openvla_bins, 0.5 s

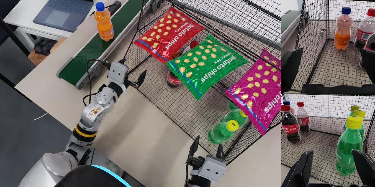R 200 145 544, 37 -79 50, 93 33 -16, 59. L -23 -91 636, 52 -70 48, 85 47 -23, 81. Camera 684, 0 -44 -90

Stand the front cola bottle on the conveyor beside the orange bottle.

143 123 114 130 139 145 180 172 146 132 124 138 154 254
